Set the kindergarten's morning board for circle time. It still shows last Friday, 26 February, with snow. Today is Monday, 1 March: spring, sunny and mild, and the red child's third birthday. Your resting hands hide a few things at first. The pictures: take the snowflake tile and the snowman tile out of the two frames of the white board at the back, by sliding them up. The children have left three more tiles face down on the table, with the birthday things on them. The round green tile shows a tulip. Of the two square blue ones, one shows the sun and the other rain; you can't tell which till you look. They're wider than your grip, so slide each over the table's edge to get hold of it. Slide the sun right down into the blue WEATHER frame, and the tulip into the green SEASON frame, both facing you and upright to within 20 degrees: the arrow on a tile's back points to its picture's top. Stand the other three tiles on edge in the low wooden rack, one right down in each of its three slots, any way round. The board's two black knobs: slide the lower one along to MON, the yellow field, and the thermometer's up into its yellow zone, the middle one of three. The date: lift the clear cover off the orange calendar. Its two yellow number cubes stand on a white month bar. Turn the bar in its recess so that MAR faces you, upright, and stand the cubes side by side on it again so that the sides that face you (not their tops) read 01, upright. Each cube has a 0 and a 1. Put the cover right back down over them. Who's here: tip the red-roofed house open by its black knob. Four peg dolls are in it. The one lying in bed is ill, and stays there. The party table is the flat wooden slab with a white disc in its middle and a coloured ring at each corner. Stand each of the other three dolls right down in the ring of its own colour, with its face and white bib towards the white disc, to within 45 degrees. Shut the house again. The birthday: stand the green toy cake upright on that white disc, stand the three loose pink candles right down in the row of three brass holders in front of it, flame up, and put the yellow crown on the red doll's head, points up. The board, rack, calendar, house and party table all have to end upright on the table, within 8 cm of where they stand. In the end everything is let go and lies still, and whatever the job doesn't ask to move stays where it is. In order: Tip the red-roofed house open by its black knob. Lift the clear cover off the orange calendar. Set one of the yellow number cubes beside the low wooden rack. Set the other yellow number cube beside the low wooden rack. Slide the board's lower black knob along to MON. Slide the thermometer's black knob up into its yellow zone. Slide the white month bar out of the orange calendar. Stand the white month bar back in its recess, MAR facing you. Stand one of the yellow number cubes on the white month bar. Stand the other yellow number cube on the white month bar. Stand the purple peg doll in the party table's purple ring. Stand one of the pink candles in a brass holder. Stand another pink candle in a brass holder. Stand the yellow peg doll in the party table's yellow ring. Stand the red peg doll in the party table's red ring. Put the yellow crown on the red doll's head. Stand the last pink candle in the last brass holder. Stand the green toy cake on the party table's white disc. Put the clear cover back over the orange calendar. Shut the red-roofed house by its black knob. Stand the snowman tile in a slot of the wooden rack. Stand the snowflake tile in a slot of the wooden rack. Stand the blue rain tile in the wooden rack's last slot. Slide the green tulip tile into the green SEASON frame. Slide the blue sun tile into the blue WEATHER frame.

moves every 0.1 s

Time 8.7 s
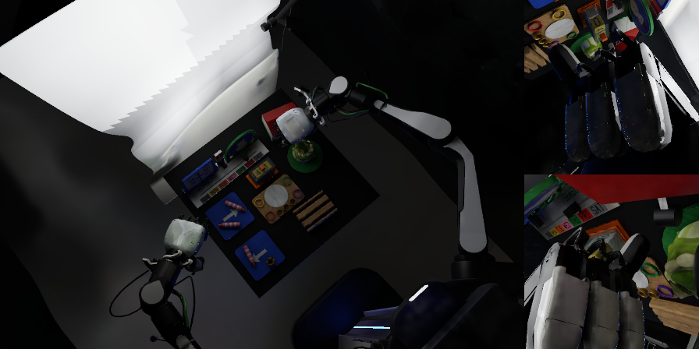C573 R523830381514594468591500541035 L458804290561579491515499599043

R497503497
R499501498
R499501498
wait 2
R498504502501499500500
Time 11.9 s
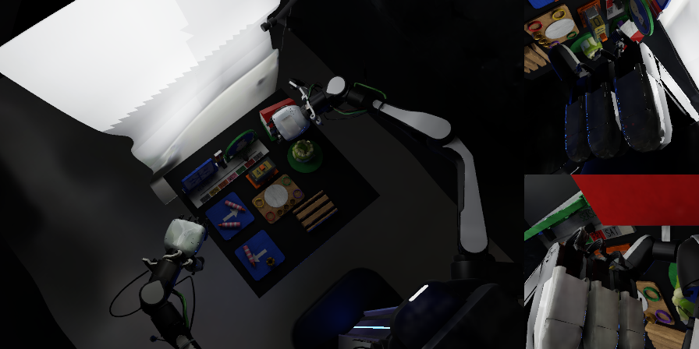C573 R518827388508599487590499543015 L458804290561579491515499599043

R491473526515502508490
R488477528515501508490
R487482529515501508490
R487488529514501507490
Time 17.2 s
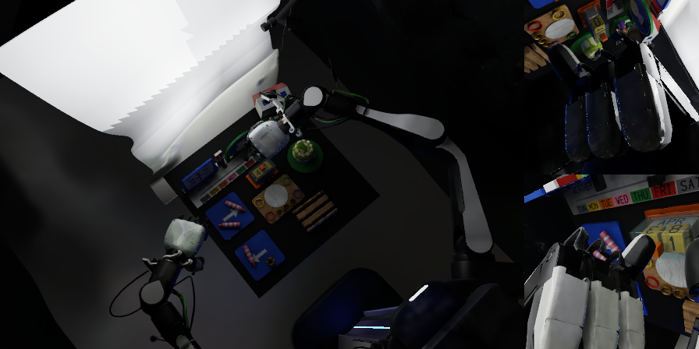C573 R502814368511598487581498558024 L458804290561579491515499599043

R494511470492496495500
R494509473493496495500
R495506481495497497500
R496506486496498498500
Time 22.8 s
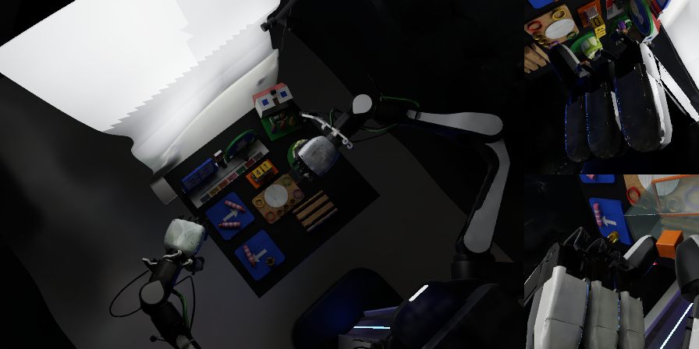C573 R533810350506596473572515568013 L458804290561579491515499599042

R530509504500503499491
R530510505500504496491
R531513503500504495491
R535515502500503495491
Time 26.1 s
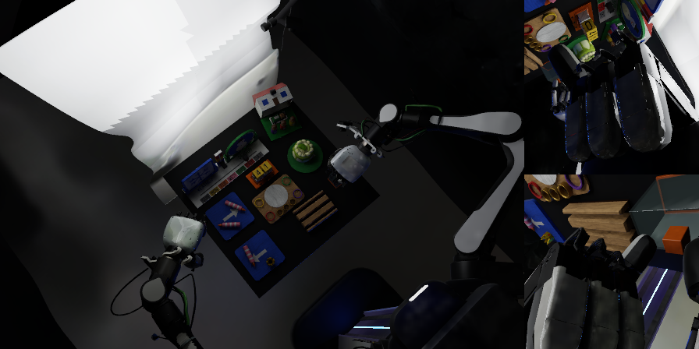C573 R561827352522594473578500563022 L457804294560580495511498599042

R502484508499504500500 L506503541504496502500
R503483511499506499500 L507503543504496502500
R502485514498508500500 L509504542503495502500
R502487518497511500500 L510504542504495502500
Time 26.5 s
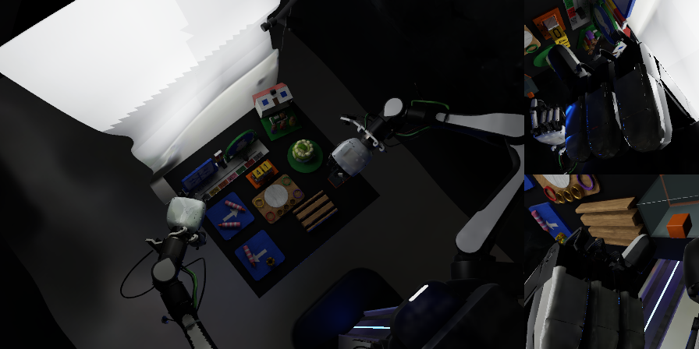C573 R562822355521592468583501556022 L457805309558582504503493600042

R503488519496513499500 L511503542504495502500
R502492513498508499500 L509503527502498500500
R502493513498508499500 L511503527502497500500
R502491515496510499500 L511504533502494501500
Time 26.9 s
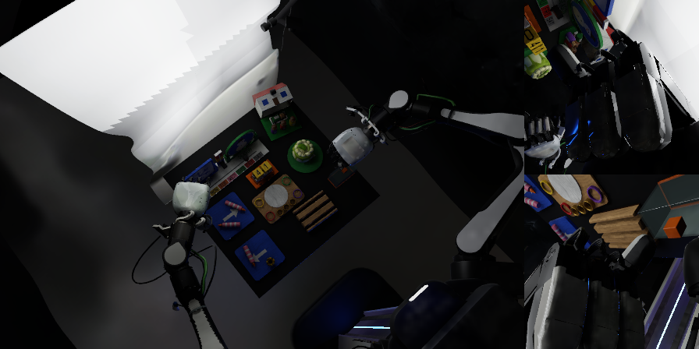C573 R562818359518590460589502545022 L459806320556582512496489599042

R503489518495512499500 L511505539503493502500
R502493513498508500500 L513503528502498501500
R502493513498508500500 L516505527501497500500
R503491514496510499500 L516506532501493500500
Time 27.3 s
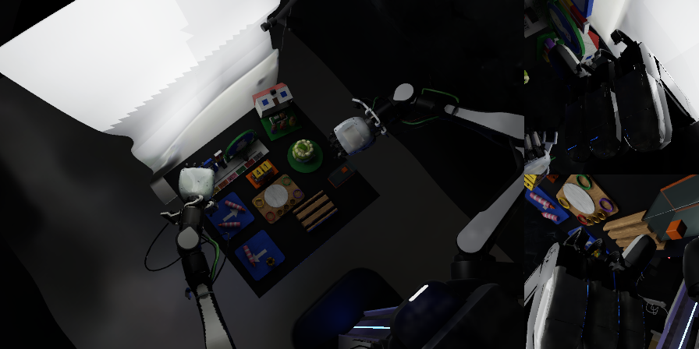C573 R563815364514588454594503534022 L462807331553583519487486598042

R503489517495512499500 L517507537502491500500
R503493513498508499500 L517505527501497500500
R503493513498508499500 L521507526500496500500
R503492514497510498500 L520509529500492501500
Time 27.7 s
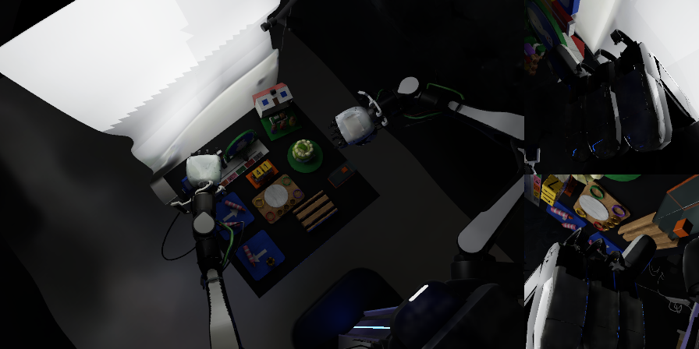C573 R564812368509584447598502521022 L466809342550583525477485596042

R503490518496511499500 L523511533500490501500
R504490520497512499500 L532513533499491501500
R504490519496513499500 L537515530498491500500
R504489518496512499500 L540516528497490498500
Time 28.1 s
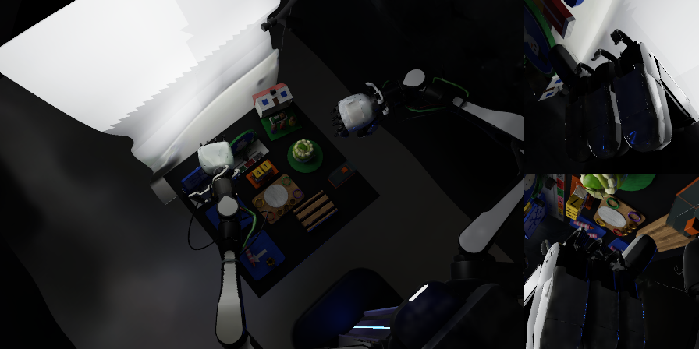C573 R565809374502580440600501505022 L473814352544584532462486591042

R503491516497510499500 L540518522496490500500
R502493513499507500500 L543519517495489500500
R501495509499505500500 L543520513494491500500
R501497505499503499500 L542518508494492500500
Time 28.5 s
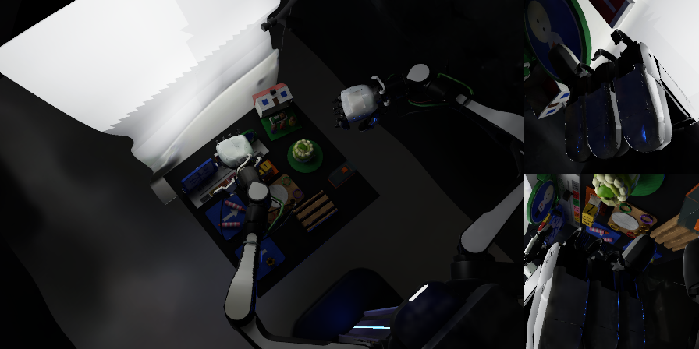C573 R565806378498579438600500496022 L485820357538586533447491584042

R501499503 L538515503494493500500
L532513500495494500500
L526510500496496500500
L522509500496497500500
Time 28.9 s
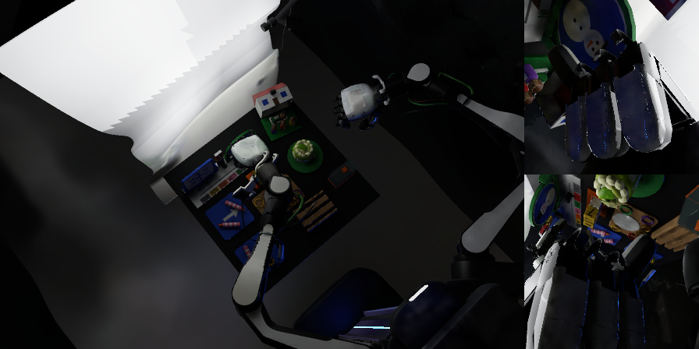C573 R566806379498579438600499495022 L495825357535588530440496580042

L515505501
L513504500498499500500
L510504499498498501500
L510504498
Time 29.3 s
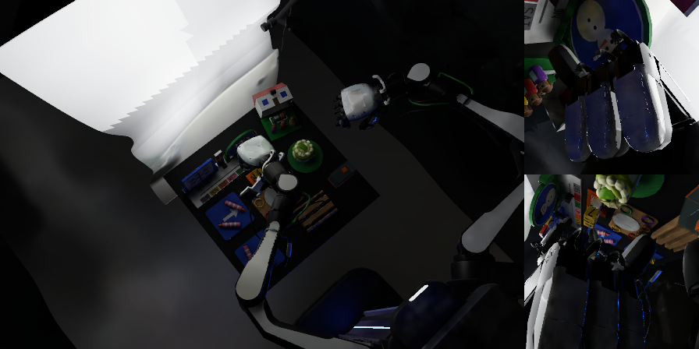C573 R566806379498579438600499495022 L498826357534589529438498578042

L512505498498499500500
L511504498
L512504499498499500500
L510503499
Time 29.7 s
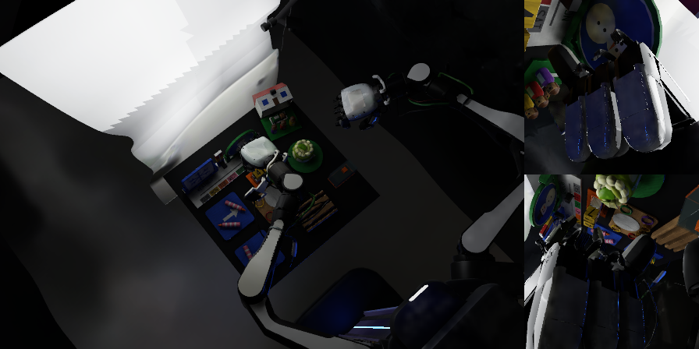C573 R566806379497579438600499495022 L501827356533590528436500577042

L507502500
L504501500
L503501500
L503501500
L503501500
L502501500
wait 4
L499505501
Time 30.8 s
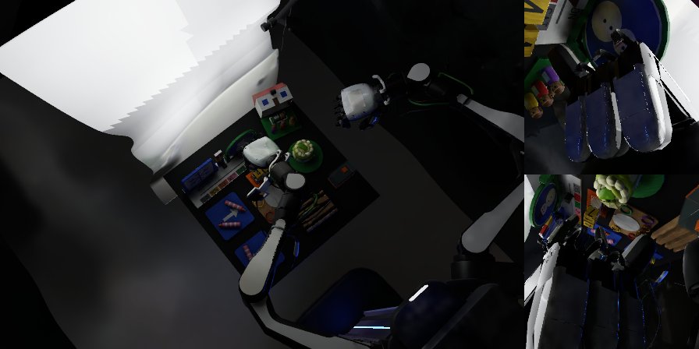C573 R566806379497579438600499495022 L502828356533590527436500577042

L498510502
L498508501
L497508501
L497507501
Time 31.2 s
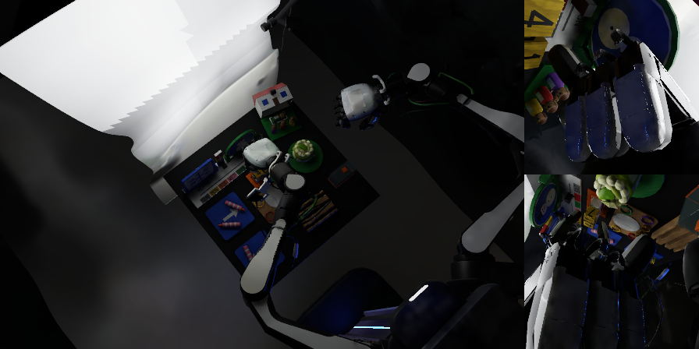C573 R566806379497579438600499495022 L502831356533590527436500577042

L498508501
L498508501
L499508501
L499505501
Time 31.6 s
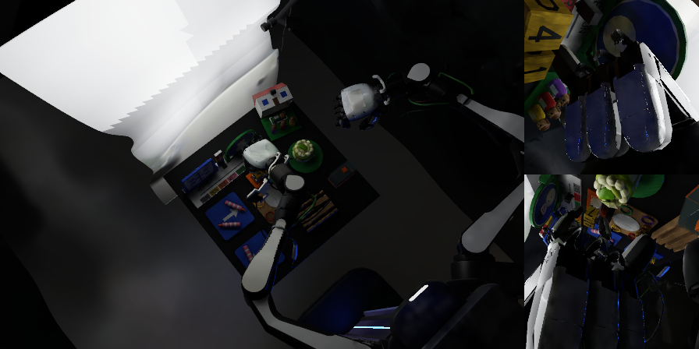C573 R566806379497579438600499495022 L502834356533590527436500577042

L499504500
L498503501
L498502501501499500472
L498501501501499500472
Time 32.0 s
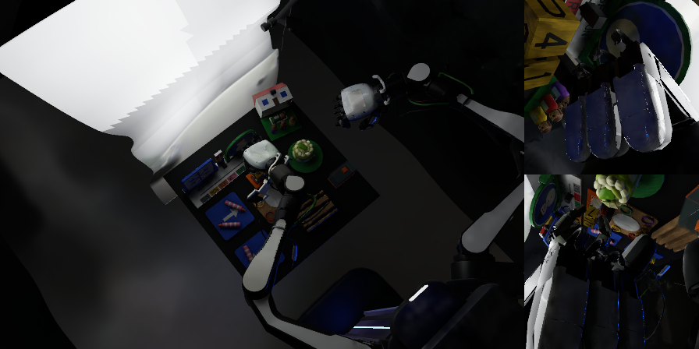C573 R566806379497579438600499495022 L502835356533590527436500577029

L498500500500500501481
L498500500500500500491
L499499501500500500491
L498500501500499500491
L498500501
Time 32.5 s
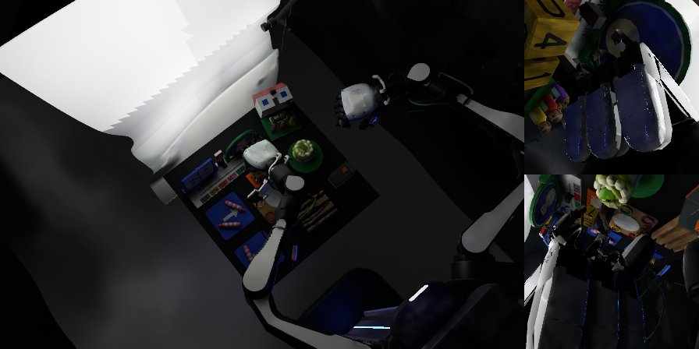C573 R566806379497579438600499495022 L502835357533590528436500577025

hold
hold
hold
L498494500
L497490499
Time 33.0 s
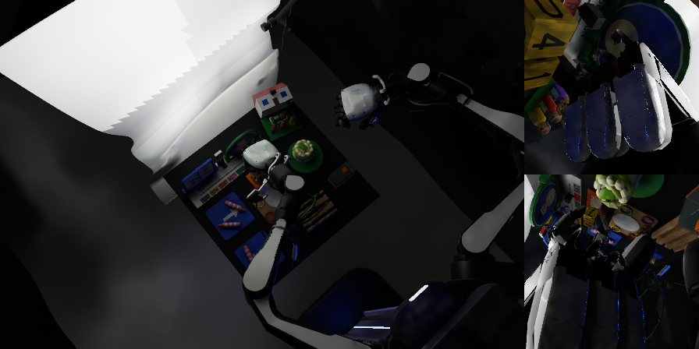C573 R566806379497579438600499495023 L502835356533590527436501577025

L504481492503501500490
L511472486505502500490
L515479475505502500490
L516488469504501500490
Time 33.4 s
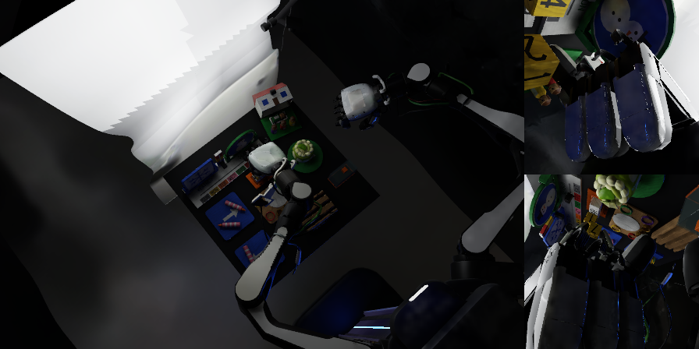C573 R566806379497579438600499495023 L507827351534588532437495578025

L516495463502501500490
L510499472
L508501472
L509503467501500500490
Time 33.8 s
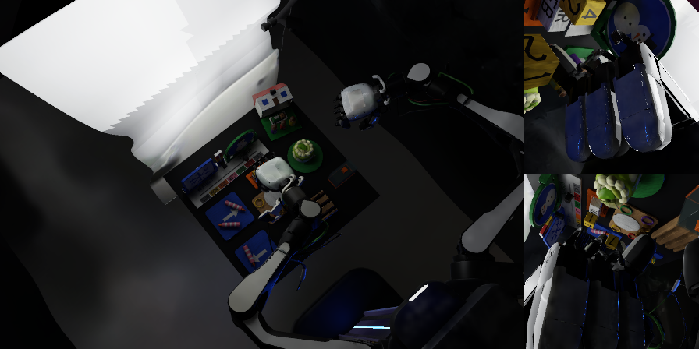C573 R566806379497579438600499495023 L511826340534588534438494578025

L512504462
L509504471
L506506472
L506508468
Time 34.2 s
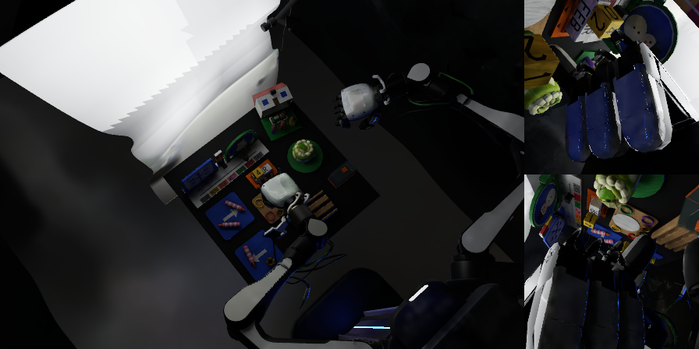C573 R566806379497579438600499495023 L515828329535587534438494578025

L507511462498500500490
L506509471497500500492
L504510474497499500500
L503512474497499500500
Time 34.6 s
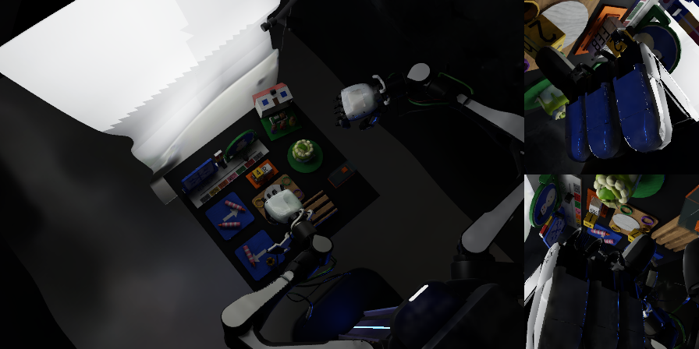C573 R566806379497579438600499495023 L517833318535588532437496578014

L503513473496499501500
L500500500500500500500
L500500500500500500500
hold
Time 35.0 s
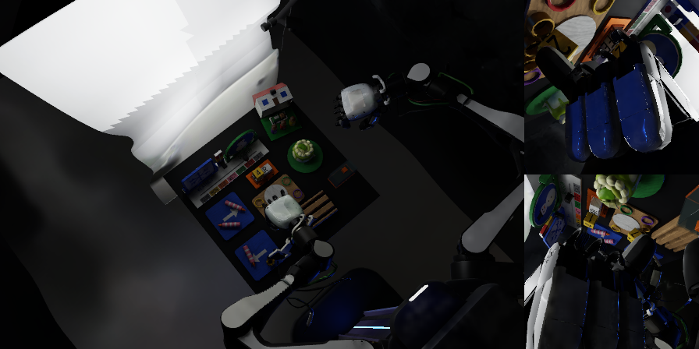C573 R566806379497579438600499495023 L517834315534589531437497578014

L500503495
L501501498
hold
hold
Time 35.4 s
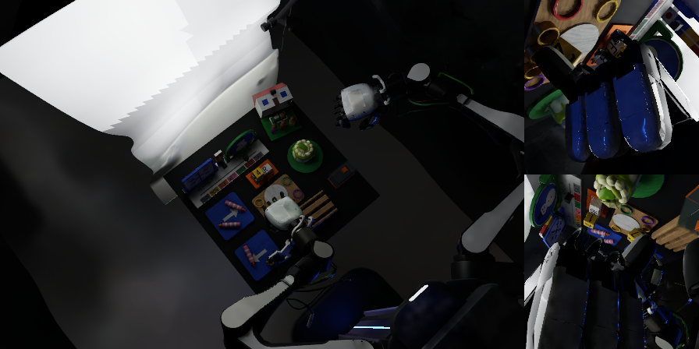C573 R566806379497579438600499495023 L517835314534589530437498577014

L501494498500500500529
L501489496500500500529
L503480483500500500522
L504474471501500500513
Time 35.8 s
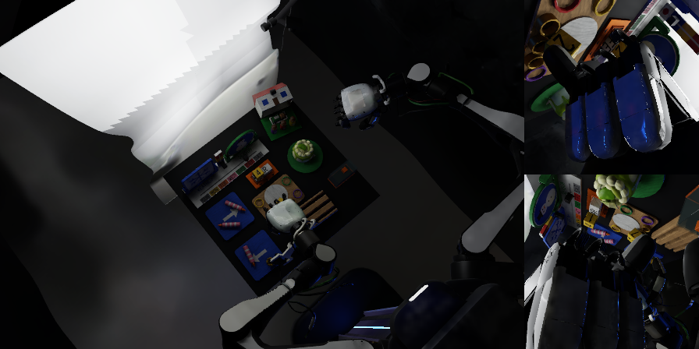C573 R566806379497579438600499495023 L519830310534589530437498578033

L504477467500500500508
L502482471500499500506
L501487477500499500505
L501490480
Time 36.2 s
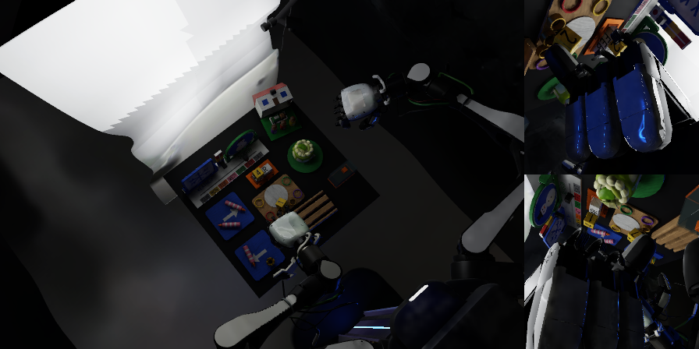C573 R566806379497579438600499495023 L520824301534589530437498578036

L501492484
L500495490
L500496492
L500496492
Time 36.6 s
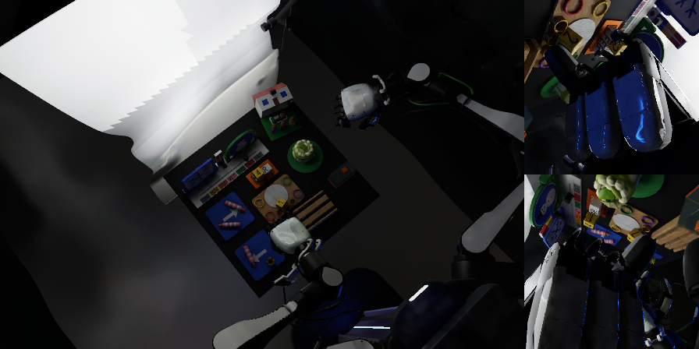C573 R566806379497579438600499495023 L521822297534589530437498578036

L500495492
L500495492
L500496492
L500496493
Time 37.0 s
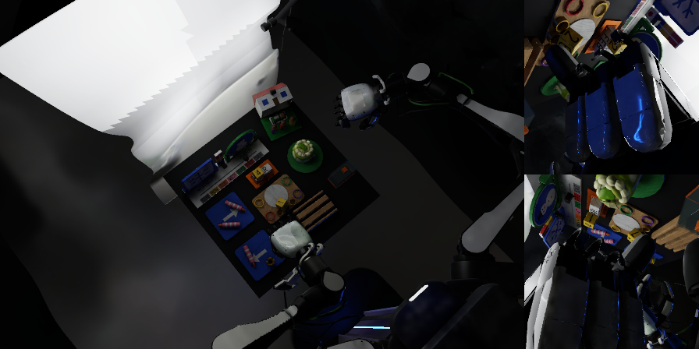C573 R566806379497579438600499495023 L521821294534589530437498578036

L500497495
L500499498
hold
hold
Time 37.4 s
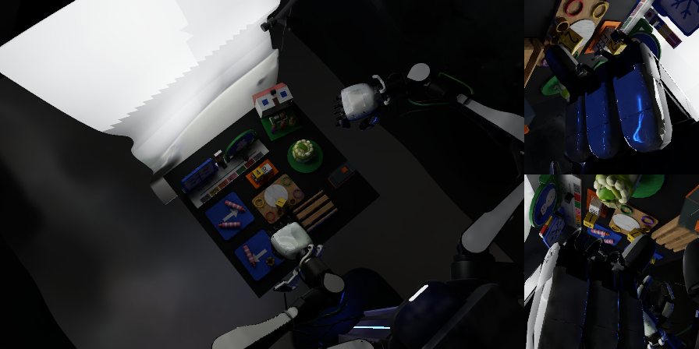C573 R566806379497579438600499495023 L521820293534589530437498577036

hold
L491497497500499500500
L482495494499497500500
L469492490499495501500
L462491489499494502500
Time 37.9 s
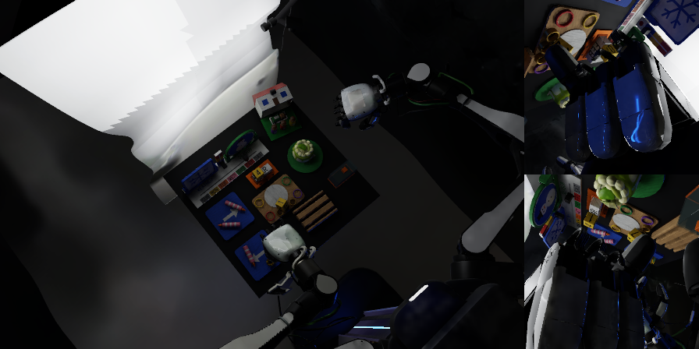C573 R566806379497579438600499495023 L515819291534589530435499576036

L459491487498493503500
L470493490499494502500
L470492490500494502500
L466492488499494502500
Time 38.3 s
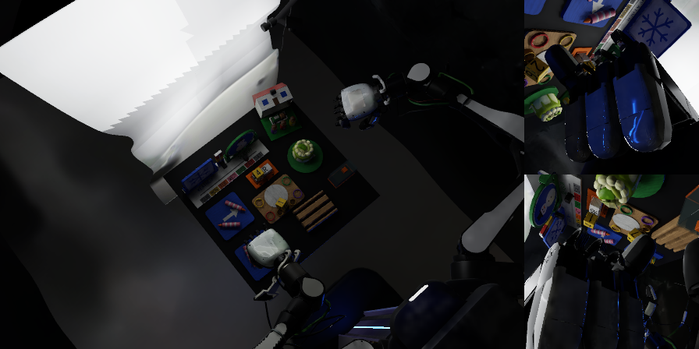C573 R566806379497579438600499495023 L504816287531590530430500572036

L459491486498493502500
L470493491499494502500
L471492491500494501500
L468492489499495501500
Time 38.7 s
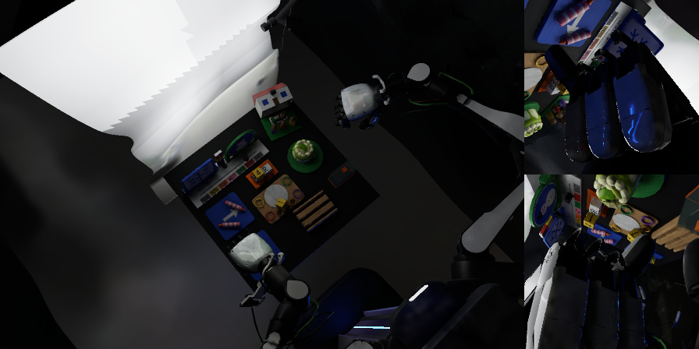C573 R566806379497579438600499495023 L494814284528591530426501567036

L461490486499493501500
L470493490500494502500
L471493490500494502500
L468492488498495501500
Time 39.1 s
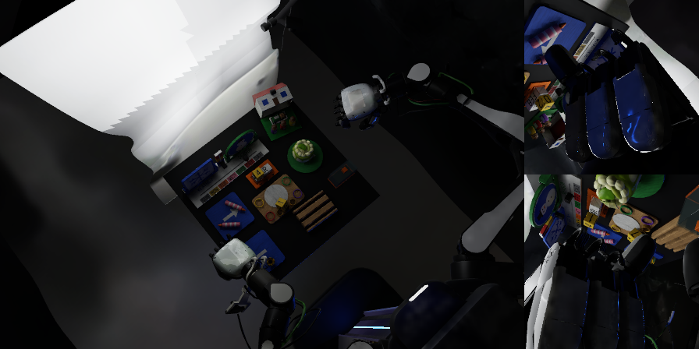C573 R566806379497579438600499495023 L483812280525592529422501563036

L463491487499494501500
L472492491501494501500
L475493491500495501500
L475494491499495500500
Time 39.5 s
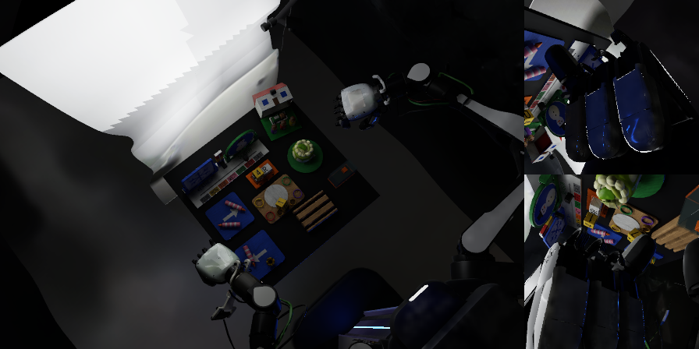C573 R566806379497579438600499495023 L473809276522593529419501558036

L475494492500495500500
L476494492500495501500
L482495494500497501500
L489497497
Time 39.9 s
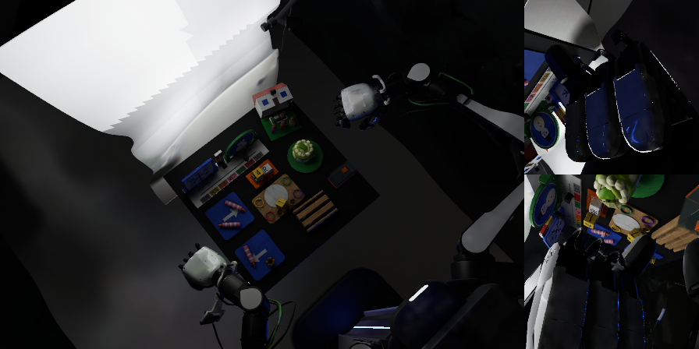C573 R566806379497579438600499495023 L465808274519594529416500554036

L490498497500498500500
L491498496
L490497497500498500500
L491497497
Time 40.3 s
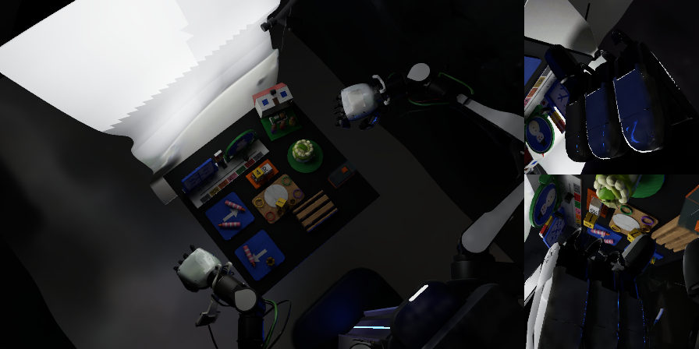C573 R566806379497579438600499495023 L462807272519594529415501553036

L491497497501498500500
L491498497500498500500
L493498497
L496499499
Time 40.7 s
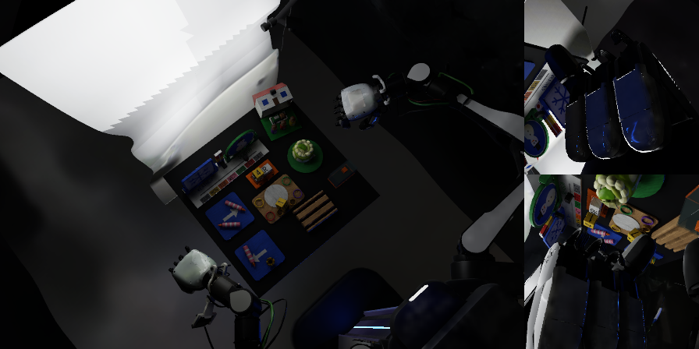C573 R566806379497579438600499495023 L460806272518594529415501552036

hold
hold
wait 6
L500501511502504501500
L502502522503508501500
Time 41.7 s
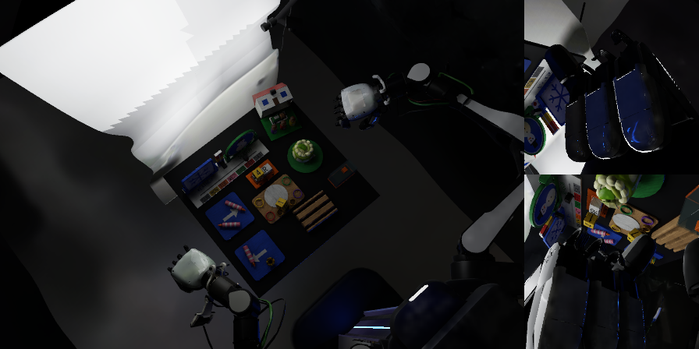C573 R566806379497579438600499495023 L459806273518593531415499553036

L503502531503512501500
L506503539505514500500
L506502538505514500500
L508503537503514500500
